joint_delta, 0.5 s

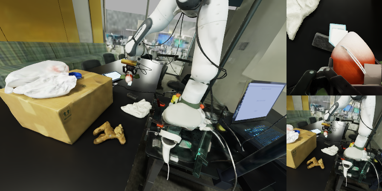R joints -20 17 -4 -125 3 145 58, 516 -227 249, 1 -1 -100, 100 9 1, 65. Camera 199 564 576, 16 -84 -52, -95 -27 15

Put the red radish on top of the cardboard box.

R604435528593477333733459
